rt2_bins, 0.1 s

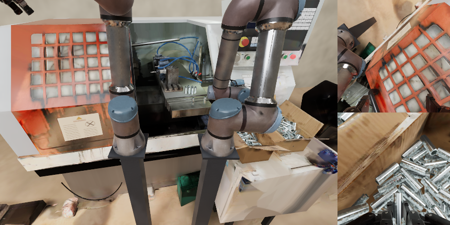R 230 -444 84, -22 -26 -94, -77 64 0, 19. L 121 545 713, 41 -26 -87, 53 85 0, 88. Camera -564 13 732, 84 1 -55, 1 -100 0

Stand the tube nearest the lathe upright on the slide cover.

0 127 129 141 128 128 128 255 128 128 128 128 128 128 0
